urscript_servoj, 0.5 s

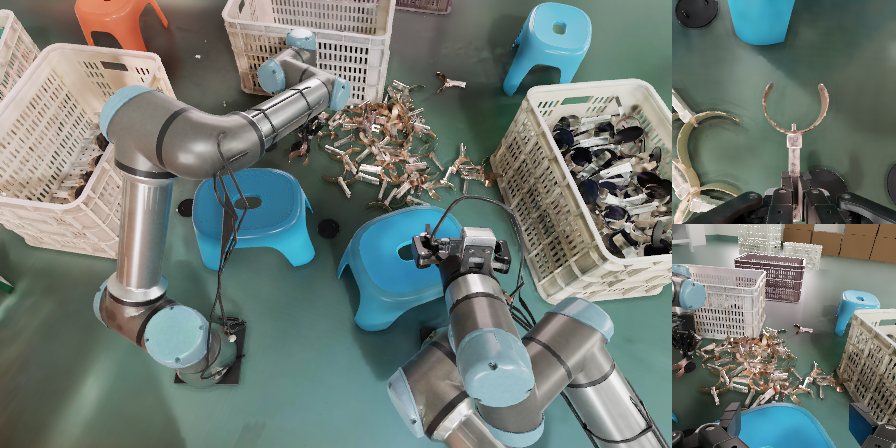R joints 129 -164 136 -112 -128 -157, 149 -224 411, 85 -10 -51, -8 -99 6, 87. L joints 62 -53 74 -100 -96 -11, 637 84 84, -22 1 -98, 27 96 -5, 9. Camera -177 -20 1017, 48 1 -88, 2 -100 0
servoj([2.2511, -2.8592, 2.3807, -1.9632, -2.2323, -2.7362]) # right
rq_move(1) # right
servoj([1.0809, -0.9205, 1.2985, -1.7491, -1.6735, -0.1936]) # left
rq_move(230) # left

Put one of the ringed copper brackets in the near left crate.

servoj([1.1304, -0.9400, 1.1493, -1.5417, -1.7056, 0.3573]) # left
rq_move(255) # left
